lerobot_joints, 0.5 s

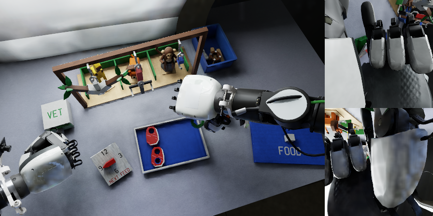R joints -27 -58 52 -110 4 28, 392 -99 86, -15 7 -99, -67 -74 4, 33, tips 22 103 80, 26 47 88, 23 74 8, 41 72 -2, 58 70 -13. L joints 77 -50 67 33 -63 105, 415 271 74, 49 7 -87, 12 -99 -2, 29, tips 35 -100 70, 36 -49 77, 15 -76 6, 30 -74 -6, 46 -72 -18. Camera 225 27 636, 36 -7 -93, -20 -98 0
{"right_j1.pos": -27.4, "right_j2.pos": -57.5, "right_j3.pos": 52.0, "right_j4.pos": -110.5, "right_j5.pos": 4.1, "right_j6.pos": 28.0, "right_grip.pos": 34, "right_thumb_x.pos": 22.3, "right_thumb_y.pos": 102.6, "right_thumb_z.pos": 80.4, "right_index_x.pos": 26.2, "right_index_y.pos": 47.0, "right_index_z.pos": 87.5, "right_middle_x.pos": 23.2, "right_middle_y.pos": 74.4, "right_middle_z.pos": 8.0, "right_ring_x.pos": 40.5, "right_ring_y.pos": 72.0, "right_ring_z.pos": -2.3, "right_little_x.pos": 57.7, "right_little_y.pos": 69.6, "right_little_z.pos": -13.1, "left_j1.pos": 76.6, "left_j2.pos": -50.3, "left_j3.pos": 66.8, "left_j4.pos": 32.9, "left_j5.pos": -62.9, "left_j6.pos": 105.3, "left_grip.pos": 29, "left_thumb_x.pos": 34.5, "left_thumb_y.pos": -99.7, "left_thumb_z.pos": 69.7, "left_index_x.pos": 36.2, "left_index_y.pos": -49.2, "left_index_z.pos": 76.7, "left_middle_x.pos": 14.9, "left_middle_y.pos": -75.9, "left_middle_z.pos": 5.7, "left_ring_x.pos": 30.1, "left_ring_y.pos": -74.2, "left_ring_z.pos": -5.5, "left_little_x.pos": 45.6, "left_little_y.pos": -72.4, "left_little_z.pos": -17.9}

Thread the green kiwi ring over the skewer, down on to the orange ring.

{"right_j1.pos": -26.8, "right_j2.pos": -49.4, "right_j3.pos": 58.6, "right_j4.pos": -89.9, "right_j5.pos": 21.4, "right_j6.pos": 7.6, "right_grip.pos": 15, "right_thumb_x.pos": 22.3, "right_thumb_y.pos": 102.9, "right_thumb_z.pos": 80.5, "right_index_x.pos": 26.2, "right_index_y.pos": 46.9, "right_index_z.pos": 87.5, "right_middle_x.pos": 23.2, "right_middle_y.pos": 74.4, "right_middle_z.pos": 8.0, "right_ring_x.pos": 40.5, "right_ring_y.pos": 72.0, "right_ring_z.pos": -2.3, "right_little_x.pos": 57.7, "right_little_y.pos": 69.6, "right_little_z.pos": -13.0, "left_j1.pos": 76.6, "left_j2.pos": -50.3, "left_j3.pos": 66.8, "left_j4.pos": 32.9, "left_j5.pos": -62.9, "left_j6.pos": 105.3, "left_grip.pos": 34, "left_thumb_x.pos": 34.5, "left_thumb_y.pos": -99.7, "left_thumb_z.pos": 69.7, "left_index_x.pos": 36.2, "left_index_y.pos": -49.5, "left_index_z.pos": 76.6, "left_middle_x.pos": 14.9, "left_middle_y.pos": -75.9, "left_middle_z.pos": 5.7, "left_ring_x.pos": 30.1, "left_ring_y.pos": -74.2, "left_ring_z.pos": -5.6, "left_little_x.pos": 45.6, "left_little_y.pos": -72.4, "left_little_z.pos": -17.9}
